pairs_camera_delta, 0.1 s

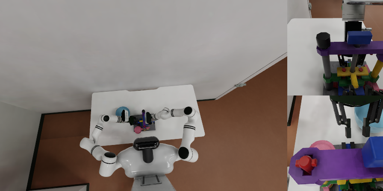R 28 254 1271, -43 37 83, -8 -93 37, 23. L -70 241 1217, 73 19 66, 8 93 -36, 25. Camera 1396, -1 -36 -93

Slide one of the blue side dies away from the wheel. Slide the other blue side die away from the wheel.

R: position x=+4 y=-5 z=-8 rotation rx=+0.0 ry=+0.1 rz=+0.2 grip=+1 | L: position x=-2 y=+3 z=+8 grip=+1
